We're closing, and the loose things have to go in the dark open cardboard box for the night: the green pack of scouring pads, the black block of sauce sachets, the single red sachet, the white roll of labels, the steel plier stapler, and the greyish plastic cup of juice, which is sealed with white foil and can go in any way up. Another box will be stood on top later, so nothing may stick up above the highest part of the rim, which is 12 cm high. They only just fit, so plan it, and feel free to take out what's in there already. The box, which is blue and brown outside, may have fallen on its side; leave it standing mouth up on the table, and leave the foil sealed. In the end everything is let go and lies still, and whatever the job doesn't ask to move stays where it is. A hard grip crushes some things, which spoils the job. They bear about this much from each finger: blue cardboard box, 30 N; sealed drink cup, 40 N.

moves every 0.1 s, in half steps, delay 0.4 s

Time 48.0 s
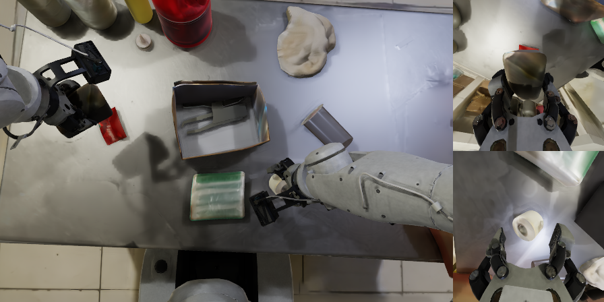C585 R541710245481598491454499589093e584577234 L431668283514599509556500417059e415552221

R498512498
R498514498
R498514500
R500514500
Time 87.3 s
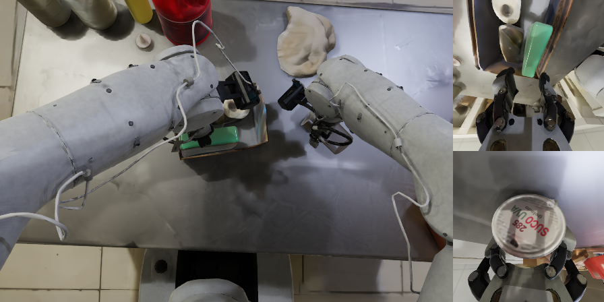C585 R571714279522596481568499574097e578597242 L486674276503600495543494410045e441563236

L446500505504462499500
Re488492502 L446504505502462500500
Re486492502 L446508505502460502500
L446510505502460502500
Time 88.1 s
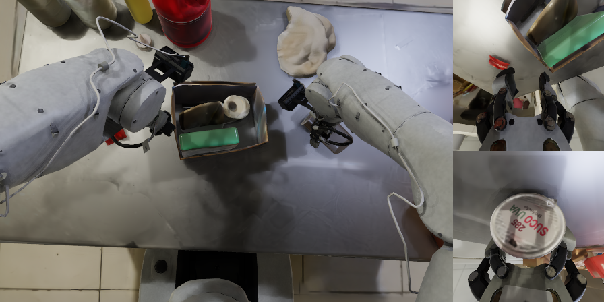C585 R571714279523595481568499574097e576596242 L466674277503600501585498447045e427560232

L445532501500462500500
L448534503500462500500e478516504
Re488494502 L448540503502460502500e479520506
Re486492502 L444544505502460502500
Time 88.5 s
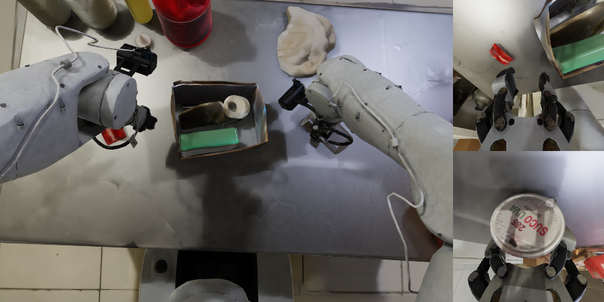C585 R571714279522596481568499574097e576596242 L455678279502600505596499473045e421562232

L446550503502460500500
L448550503502462500500
L467534499500478500500
L474530500500482500500
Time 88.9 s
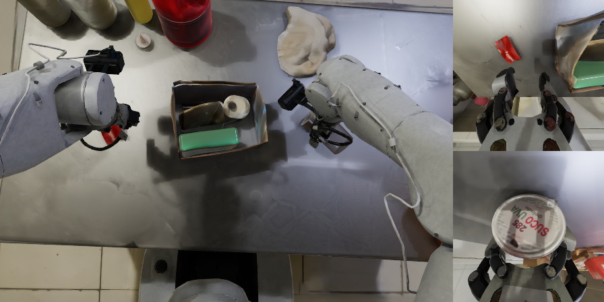C585 R571714279522596481568499574097e575596242 L445686280500600506600499501045e415566232

L474530504500480500500
L474532500500480500500
L478526502500484502500
L486518500500490500500
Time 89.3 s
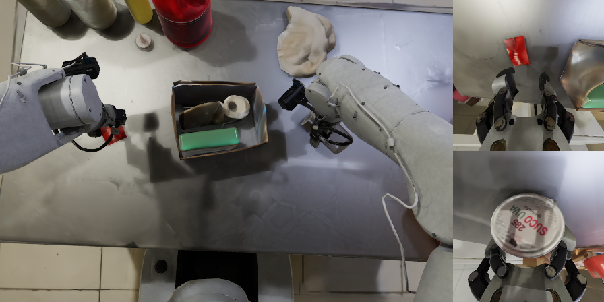C585 R571714279522596481568499574097e575596242 L438693281499600508598499520045e411571234

L490514502500492500500
L492512501502492500500
Re488494502 L492512501502494500500
Re486494502 L494512499500494500500
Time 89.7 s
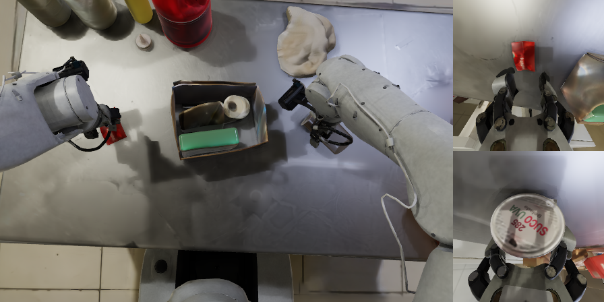C585 R571714279522596481568499574097e574595242 L434699281498600508595500531045e409575234

L494510499500494500500
L494510501500494500500
L492510501500494500500
L496506501
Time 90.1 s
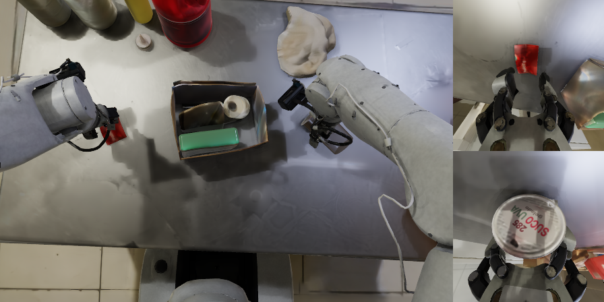C585 R571714279522596481568499574097e573595242 L432701281497600508594500535045e408577235

hold
hold
hold
hold
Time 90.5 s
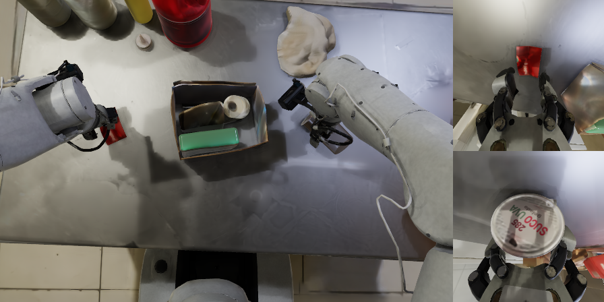C585 R571714279522596481568499574097e573595243 L431703281497600508592500538045e408578235

R498500500500500500460
R498500500500500500460
R500500500500500500460
R500500500500500500460
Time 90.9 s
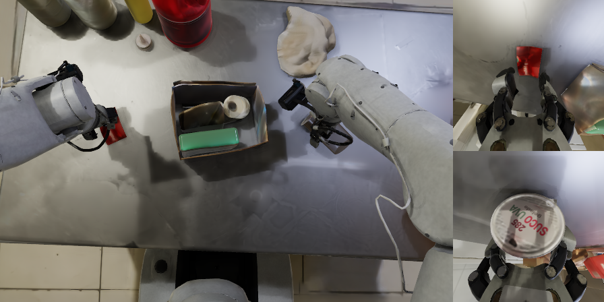C585 R571714279522596481568499574097e573595243 L431703281497600508592500538045e408579235

R500500500500500500460
R500500500500500500460
R500500500500500500460
R500478498503500506490
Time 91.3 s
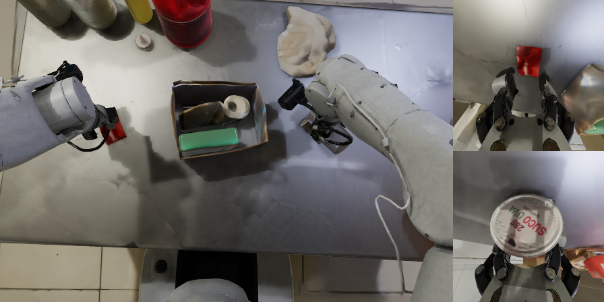C585 R571713279522596481568499574067e573595243 L431703281497600508592500538045e408579235

R498454498508498511490
R494454503515498518490
R490466504518496523490
R493478495516496526490
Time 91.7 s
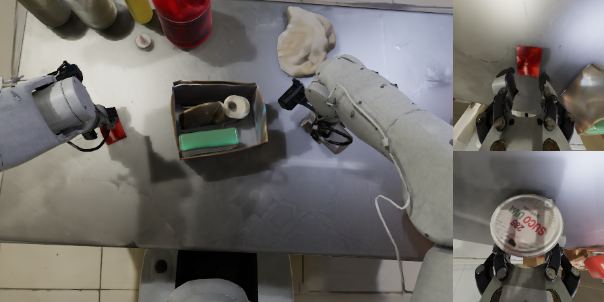C585 R570713278521596481567500574067e574592242 L431703281497600508592500538045e408579235

R493480495517496528490
R493480495519496527490
R493480495518496525490
R491482497518498525490
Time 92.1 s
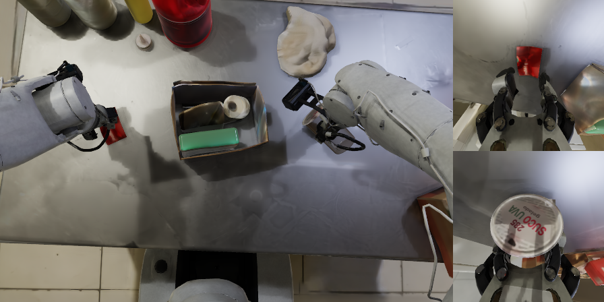C585 R569706279506600493565501576067e583583237 L431703281497600508592500538045e408579235

R491486497518498525490
R491488495516496526490
R491488495517496528490
R491490497519496527490
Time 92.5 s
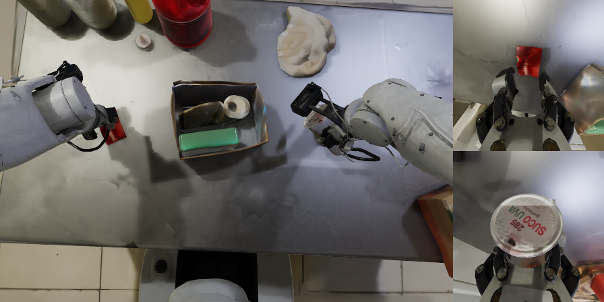C585 R567703278487599506562503578067e594579230 L431703281497600508592500538045e408579235

R493490497518498525490
R491490495516498526490
R489490498517496528490
R491492497519496527490
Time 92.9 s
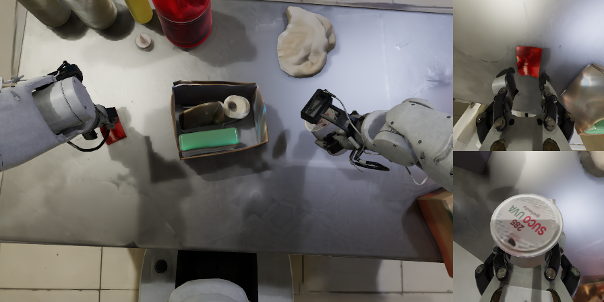C585 R565702278468593518558504581067e604579224 L431703281497600508592500538045e408579235

R493494495519498527490
R490498491516496526490
R491498493516496526490
R493498495517498528490
